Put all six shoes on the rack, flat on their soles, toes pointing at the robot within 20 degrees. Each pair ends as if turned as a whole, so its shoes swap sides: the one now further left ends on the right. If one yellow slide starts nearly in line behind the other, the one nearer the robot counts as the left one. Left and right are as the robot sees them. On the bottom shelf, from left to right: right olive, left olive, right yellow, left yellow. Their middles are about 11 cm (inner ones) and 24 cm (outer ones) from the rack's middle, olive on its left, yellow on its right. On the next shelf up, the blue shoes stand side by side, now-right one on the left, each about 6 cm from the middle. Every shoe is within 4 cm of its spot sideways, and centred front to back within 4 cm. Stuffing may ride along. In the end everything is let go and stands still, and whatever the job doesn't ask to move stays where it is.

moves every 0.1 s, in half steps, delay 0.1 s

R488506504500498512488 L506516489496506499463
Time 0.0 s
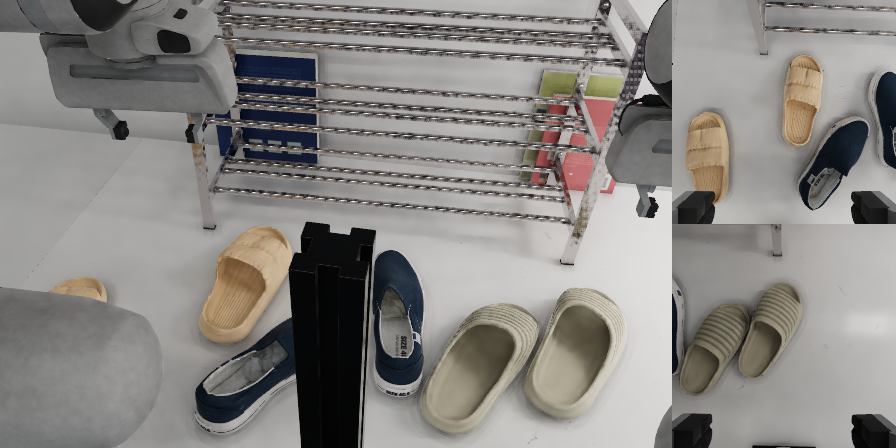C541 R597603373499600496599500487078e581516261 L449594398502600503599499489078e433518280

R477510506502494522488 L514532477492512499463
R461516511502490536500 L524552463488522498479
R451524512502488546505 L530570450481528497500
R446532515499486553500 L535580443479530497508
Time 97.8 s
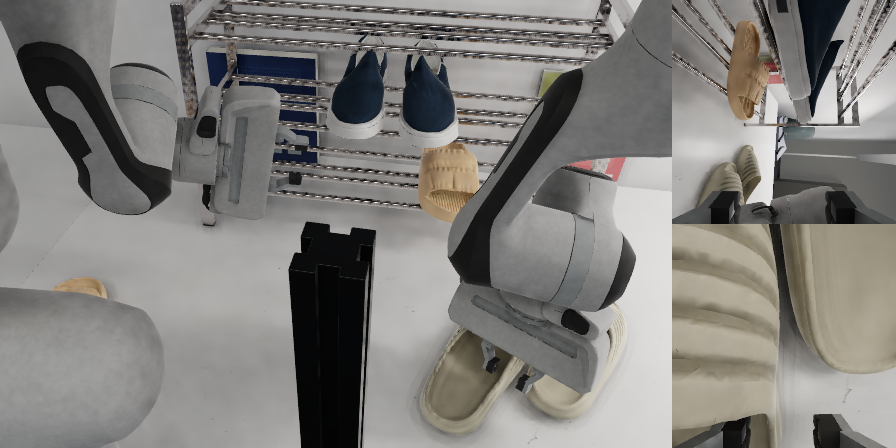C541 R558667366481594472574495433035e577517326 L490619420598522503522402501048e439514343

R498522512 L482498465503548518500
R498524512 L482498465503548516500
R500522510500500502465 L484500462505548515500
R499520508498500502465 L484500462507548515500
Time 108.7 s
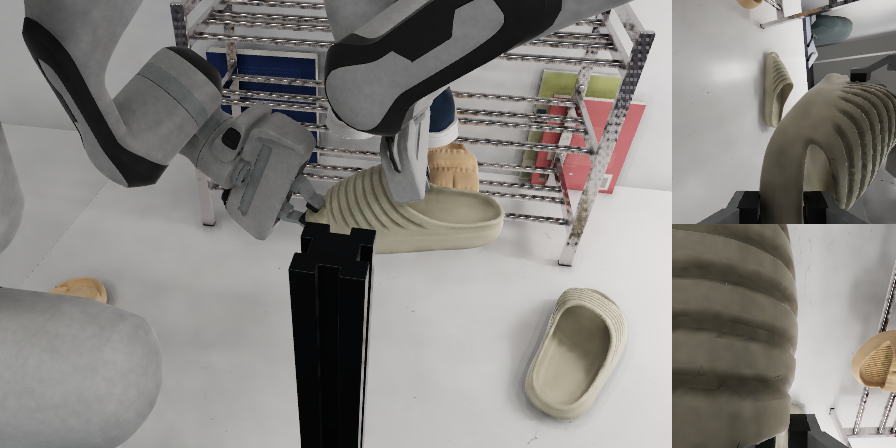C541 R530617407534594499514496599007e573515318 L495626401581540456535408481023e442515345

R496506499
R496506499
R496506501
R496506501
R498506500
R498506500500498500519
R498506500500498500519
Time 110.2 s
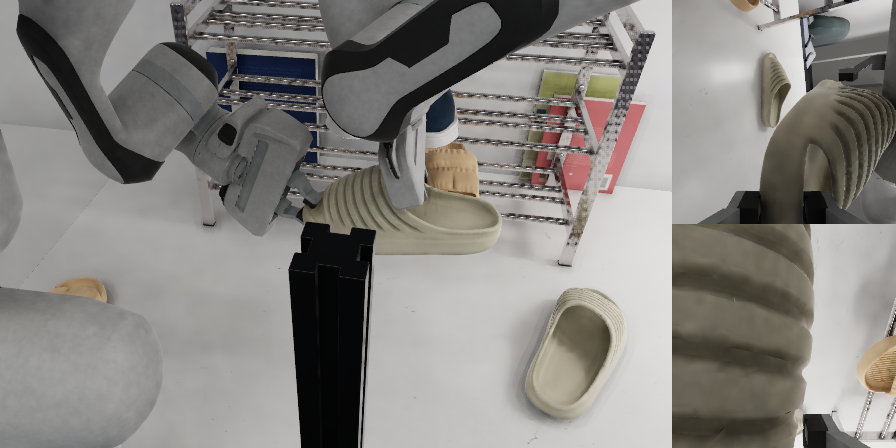C541 R529618406534594498512497599023e572515318 L494624402581540457535408481023e442515344

R501496508 L505508495
R503496504 L505508495
R502496502 L505508495
L503508495
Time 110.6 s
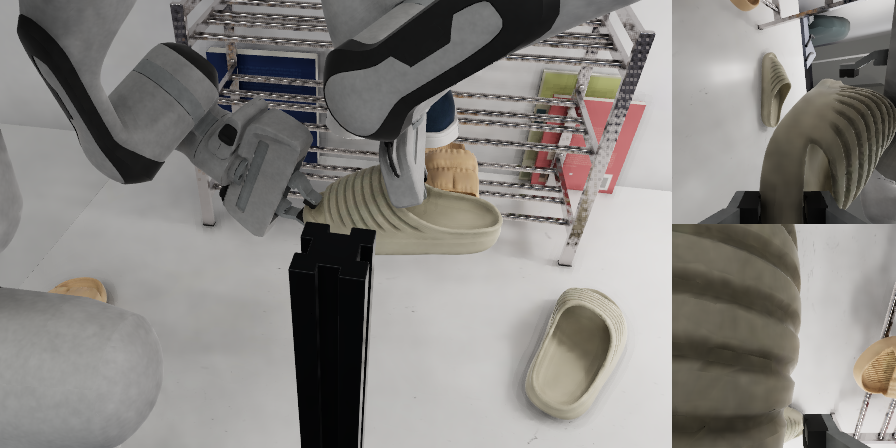C541 R530618407533594499513496599023e572515318 L495624401581540456535408481023e442515344

L504506497
L502506500
L502504502
L500504502
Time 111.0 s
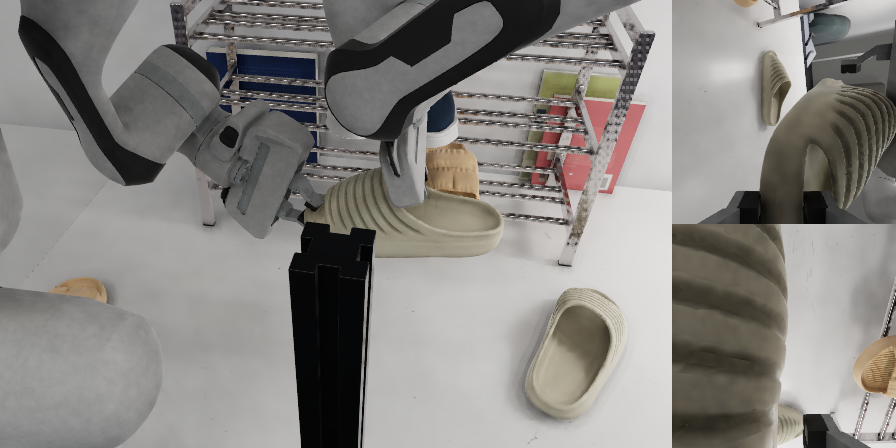C541 R530618407533594499513496599023e572515318 L495625400581539456534408481023e442515344

L500504502
L500504502
L500504502
L500504502
L500504502
L501502504
L499502504
L499502504
L499502504
L497502505
L497502505
L496502503
L496500503
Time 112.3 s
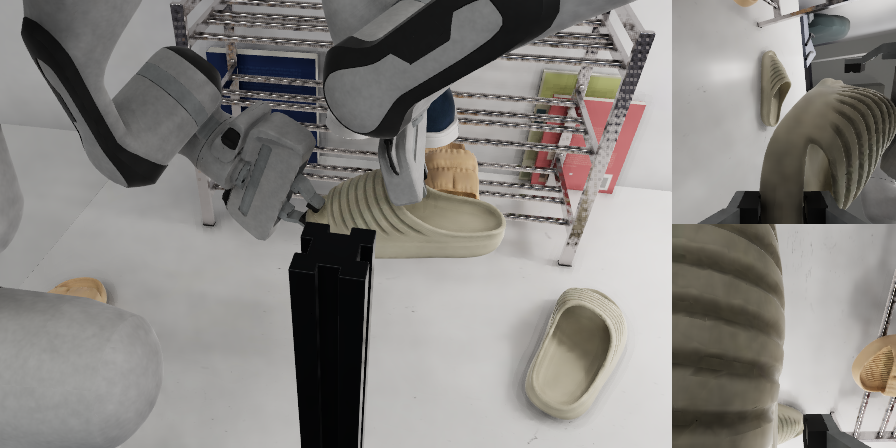C541 R530617407534594499514496599023e572515318 L495625401581540456535408481023e442515345

R504502497 L496500503
L496500503
L496498503
R506474499
R508446499
R524434496500512500500
R537428494501522504500
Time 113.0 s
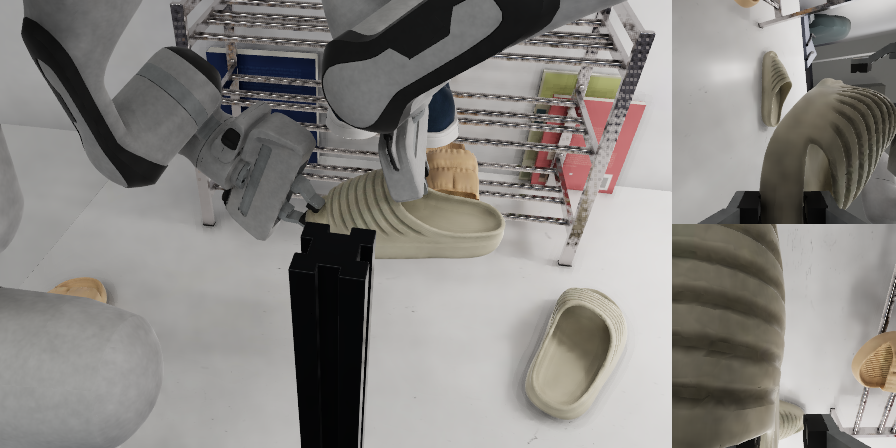C541 R530614407535594498515497599023e573514317 L495625401581540456535408481023e442515345

R553450491501534506512 L491516508500488498490
R565474491503544506512 L486532513500476498490
R569496488503550506507 L478552516497460496490
R570512484503552506500 L472566515497450494490
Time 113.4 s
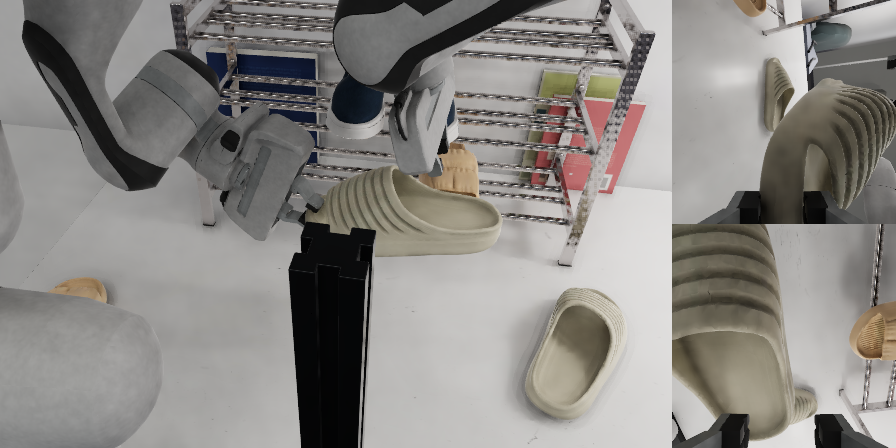C541 R537607407531595492534497594036e575513314 L495628403584540464536408484023e442515346

R568520481503554506500 L467572512497446492490
R567522477503554506500 L465572512497444492490
R565522475505554507500 L467568512497444492490
R563522475507552507500 L468564514497444492490
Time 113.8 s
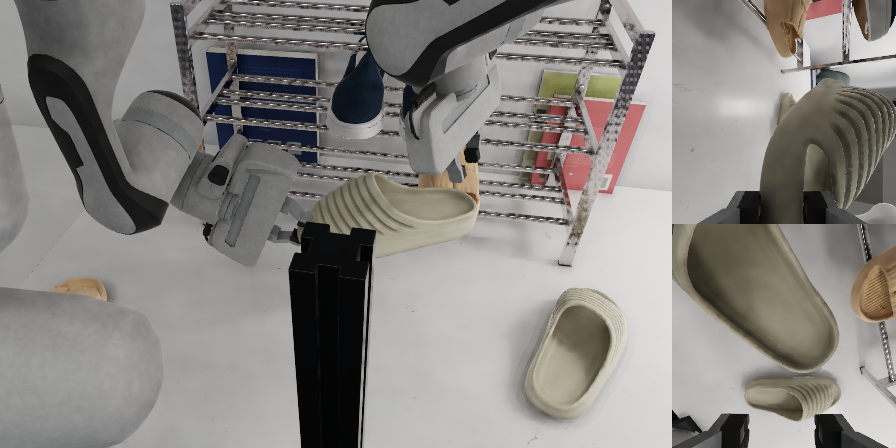C541 R545611405526595483559499581036e577513314 L490639406592537489536407495023e442517351

R560526474509552507500 L472556517499446492490
R558528474509552507500 L475550520499446492490
R554532473509554507500 L478540524501446492490
R552536471509554507500 L480532528503446491490
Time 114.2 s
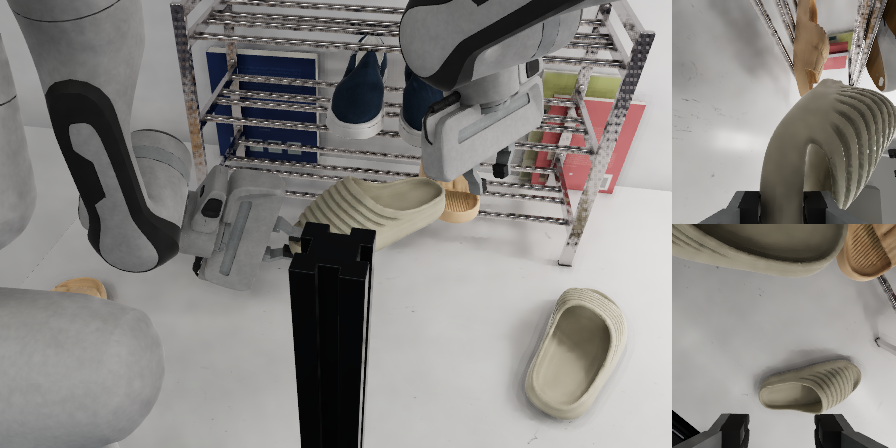C541 R553615403519596477578499563036e579512313 L487647410593533515532406505023e441520356

R552540471511554504500 L486524537503446493490
R550544469511554504500 L491518544503446493490
R547546468511554504500 L502514559501448496490
R545548466511554504500 L509512567500450500490
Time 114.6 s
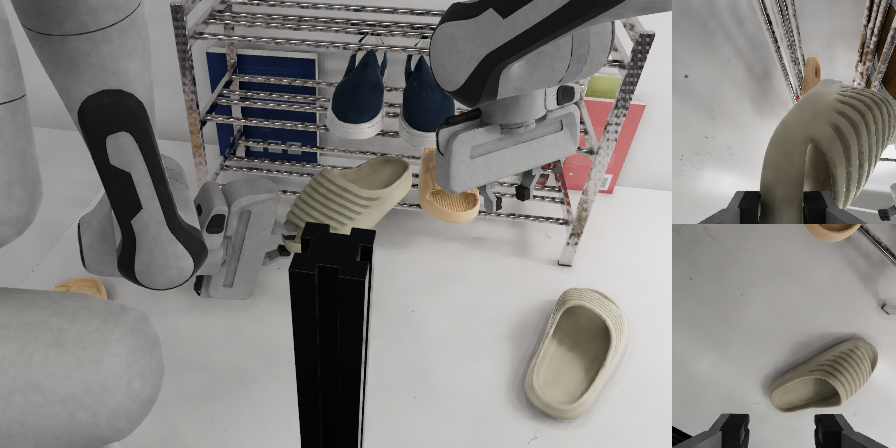C541 R559622400512596475592499539036e581512312 L485650418586529543527404512023e442522359

R545552464511554502500 L515512577498454502490
R542554462511554502500 L520512584497458505490
R540556461511554502500 L523514591497462505490
R540556461511554502500 L526516595495462505490
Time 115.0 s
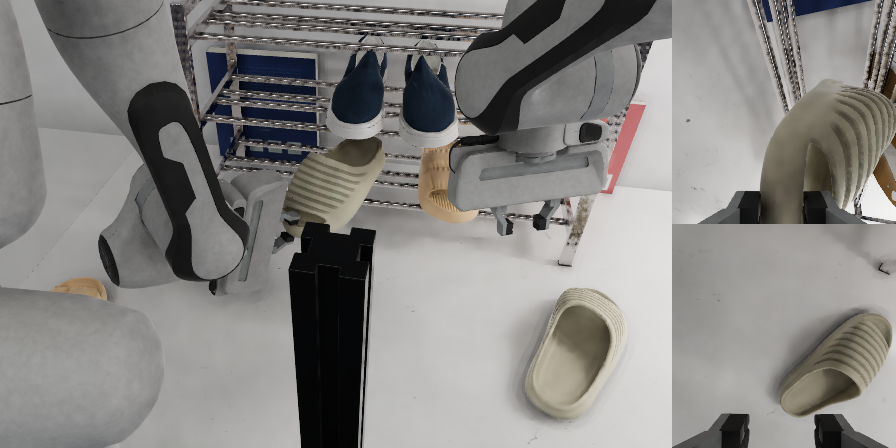C541 R564630396504597475599499513036e582512312 L486651429572531562524405519023e445523361

R540558463511554502500 L526518595495464505490
R540558463510554500500 L526520595495464505490
R541560465510554500500 L524526581495472505490
R539562465510554498500 L522530569496480503490
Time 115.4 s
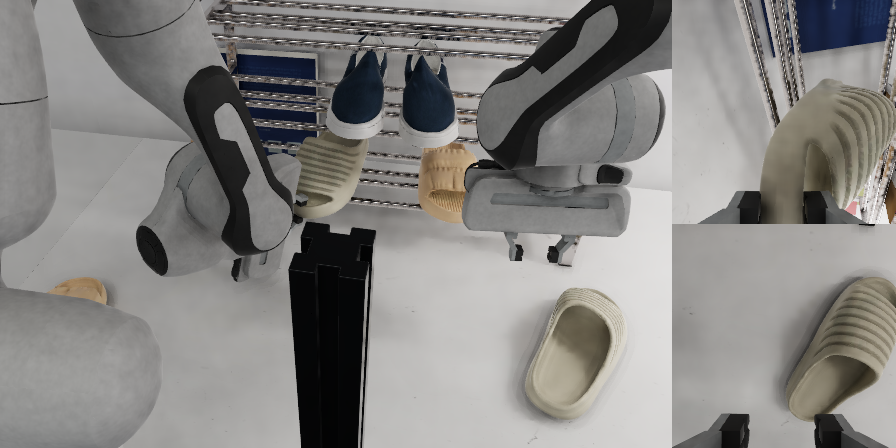C541 R569639391498597477599499485036e583512312 L488653442558534574523406526023e448526364

R539564465510554498500 L517532550496488503490
R539568467508554499500 L512532536498494502490
R537570469508552499500 L508524523
R538570471506550499500 L507514515
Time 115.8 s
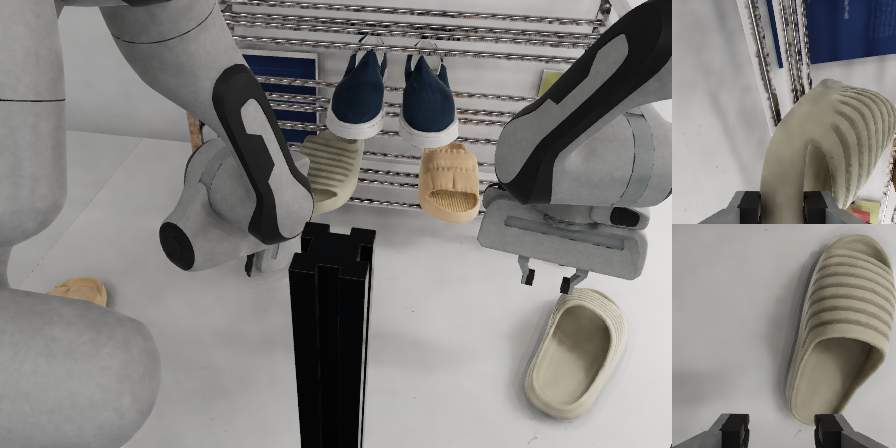C541 R573647386493598481591499459036e584512314 L490658448555535576522407528023e450530368

R529552479506536499500 L506504511
R522534488504522497500 L506500509
R515518495504510497500 L505500507500498500516
R510510500504506499500 L505500507500498500516
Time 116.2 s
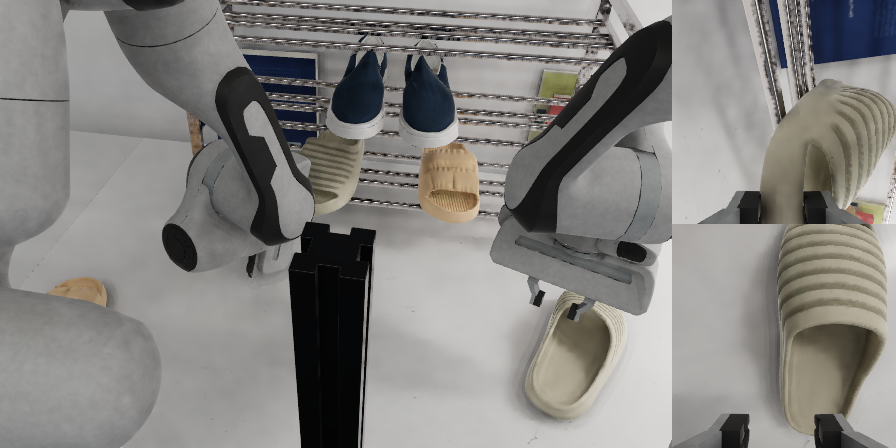C541 R575652383490598483585499447036e584513316 L490658449554535576522406528023e450531369

R510508500506504499500 L505500505500498500515
R510508500506504499500 L504504501
R510508498 L504506497
R508508497 L502506498
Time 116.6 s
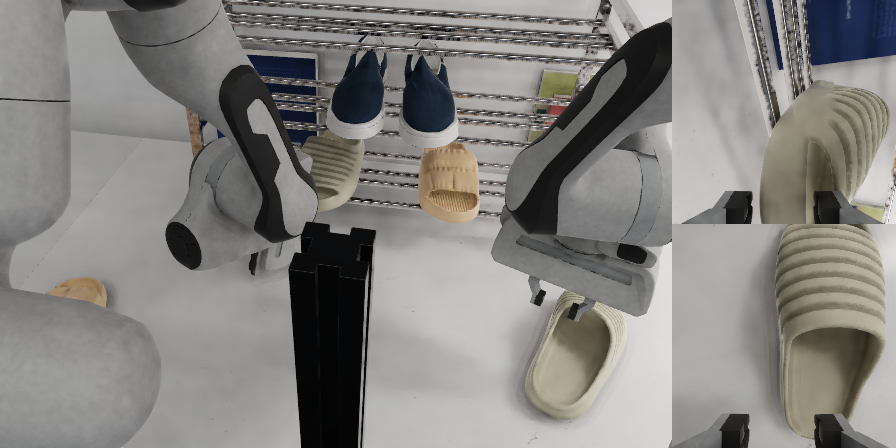C541 R576653384490598485584500446036e584513317 L491658449554535577522406527036e451531369

R504506497
hold
hold
L492492491
